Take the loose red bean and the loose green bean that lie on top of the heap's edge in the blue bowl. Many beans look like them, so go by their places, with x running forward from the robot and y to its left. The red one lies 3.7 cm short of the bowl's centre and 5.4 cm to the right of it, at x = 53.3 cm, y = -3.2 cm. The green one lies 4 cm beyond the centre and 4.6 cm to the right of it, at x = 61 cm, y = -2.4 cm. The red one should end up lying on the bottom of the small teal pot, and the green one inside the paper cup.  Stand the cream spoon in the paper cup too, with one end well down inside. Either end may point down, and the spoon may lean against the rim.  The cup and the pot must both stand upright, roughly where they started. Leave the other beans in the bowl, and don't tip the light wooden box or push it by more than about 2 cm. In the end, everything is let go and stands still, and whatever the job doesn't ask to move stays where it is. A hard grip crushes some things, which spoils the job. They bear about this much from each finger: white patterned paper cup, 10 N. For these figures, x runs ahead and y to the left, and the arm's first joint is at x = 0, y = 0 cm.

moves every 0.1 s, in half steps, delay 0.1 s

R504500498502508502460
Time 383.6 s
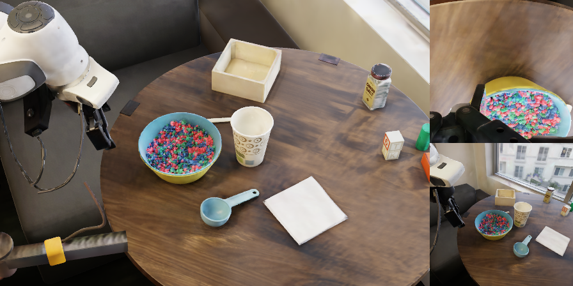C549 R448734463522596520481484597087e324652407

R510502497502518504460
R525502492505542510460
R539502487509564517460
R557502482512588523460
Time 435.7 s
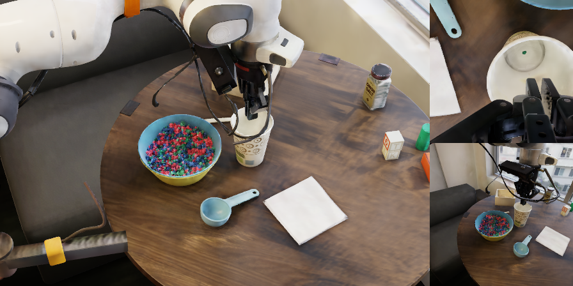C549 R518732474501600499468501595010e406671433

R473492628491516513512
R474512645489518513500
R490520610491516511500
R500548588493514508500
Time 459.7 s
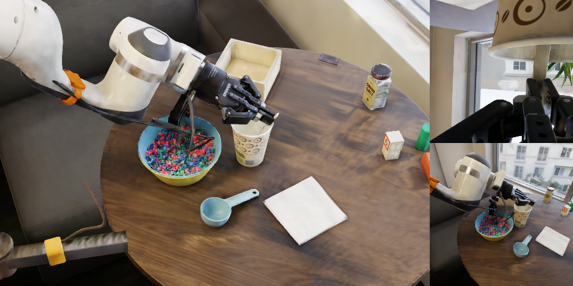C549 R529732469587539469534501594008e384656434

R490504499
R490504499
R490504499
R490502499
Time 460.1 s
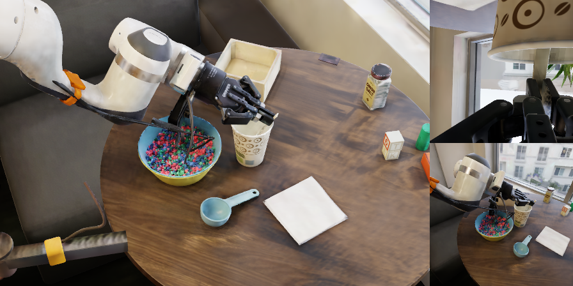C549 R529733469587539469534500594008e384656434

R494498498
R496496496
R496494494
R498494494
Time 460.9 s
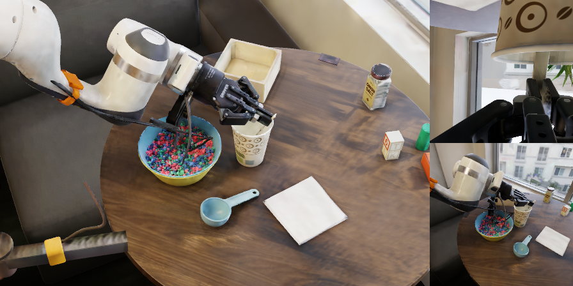C549 R528732469587538468534500594008e383656434

hold
R500502502500498500519
R500502502500498500519
R500502502502498500519
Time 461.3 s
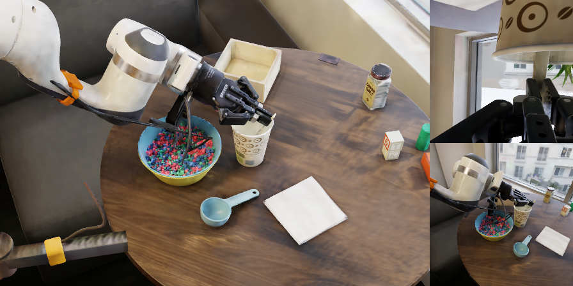C549 R528732469587538468534501594013e383656434

R500500502502500500510
hold
hold
hold
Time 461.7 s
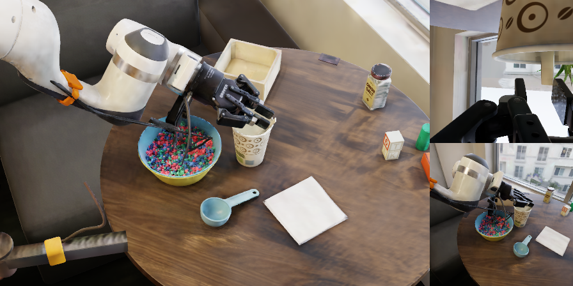C549 R528732469587538469534500594028e383655434

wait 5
R490494503
R479486507
R459460513
R441438518
R439424516
R441418508
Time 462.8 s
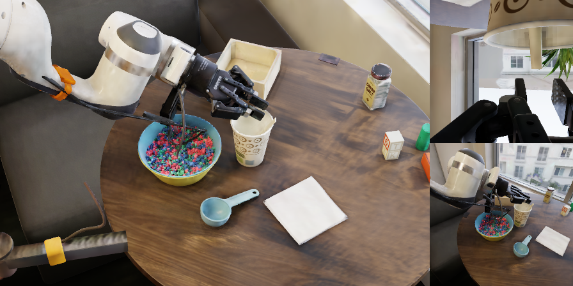C549 R524727472588538471533497594028e379654433

R456434499494502504500
R468454494494504504500
R479478491492504503500
R487494491492504503500
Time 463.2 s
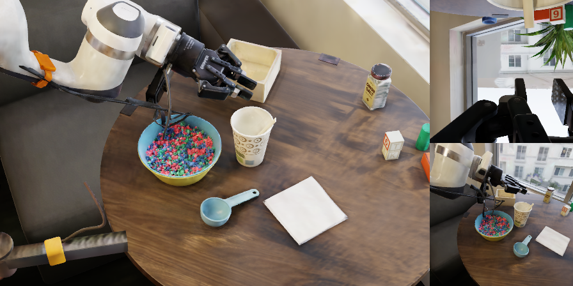C549 R519717474588538472532496595028e372651429

R490502493492504503500
R494504494492504503500
R494502494494504504500
R496500494494504504500
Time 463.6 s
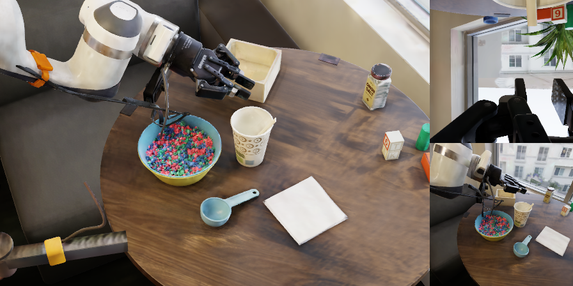C549 R518716473588538471532497595028e371650429

R496500496494502504500
hold
hold
hold
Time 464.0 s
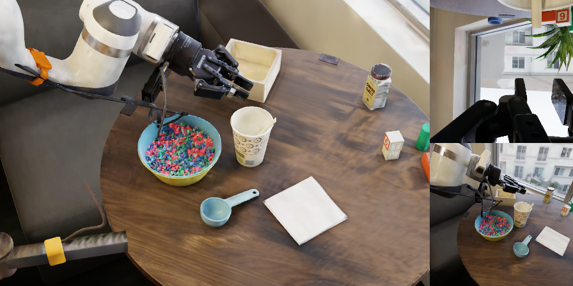C549 R517717473587538469533500594028e371650429

hold
hold
hold
hold
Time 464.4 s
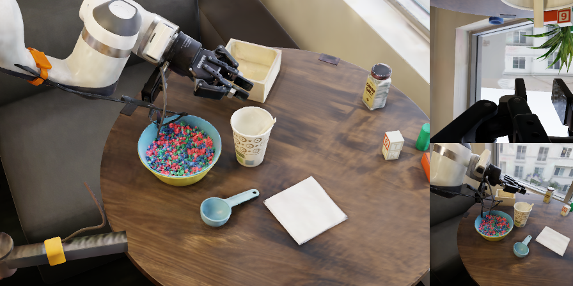C549 R517717473587538469534501594028e371650429

hold
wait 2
R496500500506504502492
R490502497512510505492
R475504488525522512494
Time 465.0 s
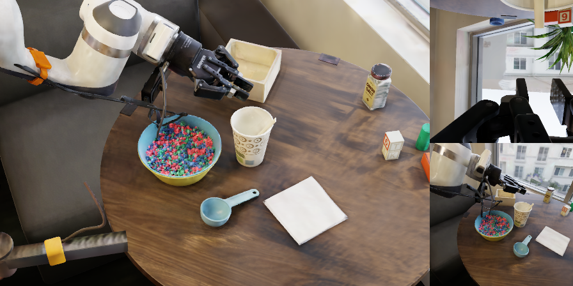C549 R517717473586540468535499594022e371650429

R461504481535532516500
R446504472548546525500
R434504467556554530500
R426506463564560534500
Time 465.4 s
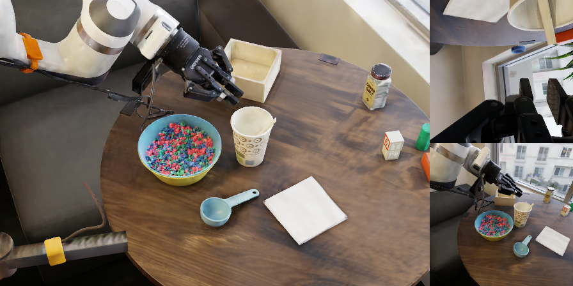C549 R510719470575555464551486585020e369649427

R424508463566564535500
R427516461568564535500
R429522459568566537500
R431534455568566537500
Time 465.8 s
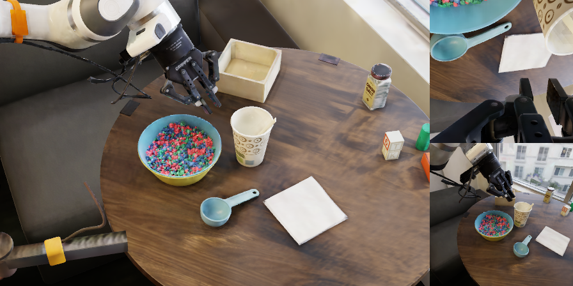C549 R498721465550580468578473556020e364648424

R433540453568568537500
R435552451568568537500
R433562451566568537500
R437570454560564534500
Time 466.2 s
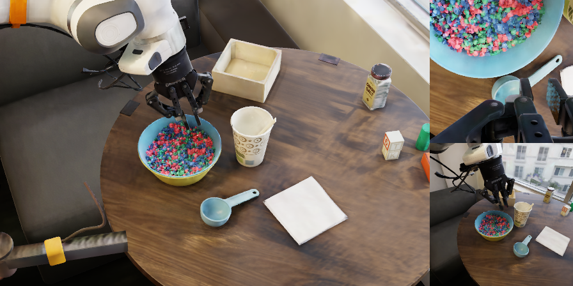C549 R488727459525596488596478519020e362648420

R441574456554560532500
R450568464544552525500
R458562471537544521500
R471546480525534514500
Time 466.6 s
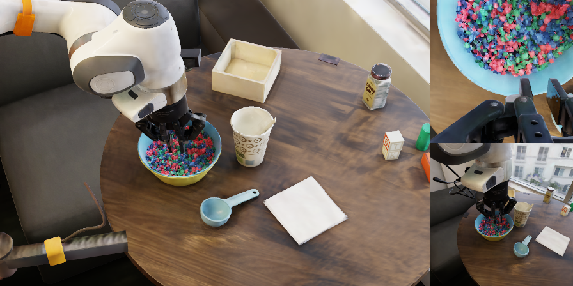C549 R481737453508599511599493489020e361647417

R481534485517526509500
R491520491510518505500
R496512494506512500500
R498506496504510500500
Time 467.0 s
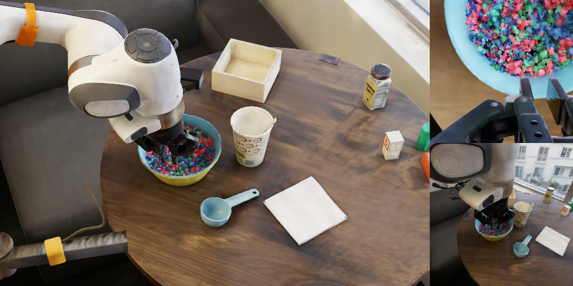C549 R478741451504598519598500480020e361647416

R500504494502510500500
R500504494502508500500
R501504492500508500500
R500504494500508500500
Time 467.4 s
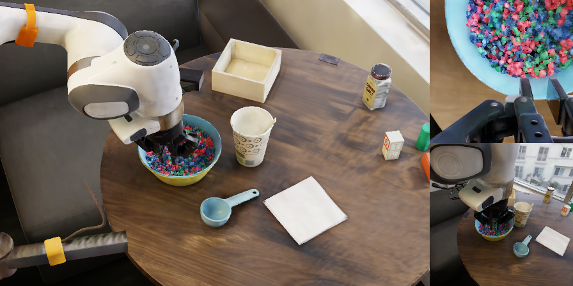C549 R477742451504598520598501479020e360647416

R500504498500506500500
hold
hold
hold
